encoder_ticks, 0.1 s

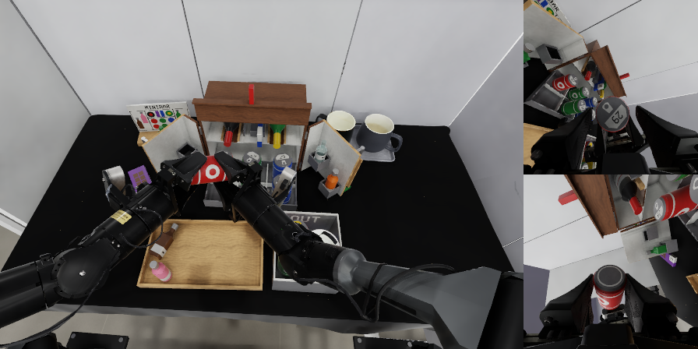R joints 51 95 -43 9 -50 102, 315 34 232, 73 68 7, -17 28 -95, 50. L joints -52 65 -35 -49 -25 -28, 295 79 250, 85 -50 -18, -1 -34 94, 71. Camera 21 -49 638, 57 1 -82, 2 -100 0
2627,3129,1561,2149,1474,3212,50,1458,2792,1649,1485,1759,1728,71

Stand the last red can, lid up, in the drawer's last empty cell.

2627,3129,1561,2149,1474,3212,43,1463,2801,1643,1491,1764,1720,66
